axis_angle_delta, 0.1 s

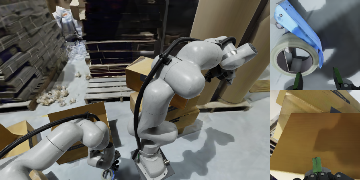R 185 -823 831, 48 12 -87, -56 80 -20, 1. L 139 -38 103, -20 12 -97, -52 -86 0, 55. Camera -319 -70 1403, 69 -31 -65, -41 -91 -1

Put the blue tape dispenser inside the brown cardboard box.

right position: 0.0 0.0 0.0; gripper: 0.0
left position: 0.3 -0.2 -0.5; rotation: -0.49 -0.62 -0.62 0.7; gripper: 5.5
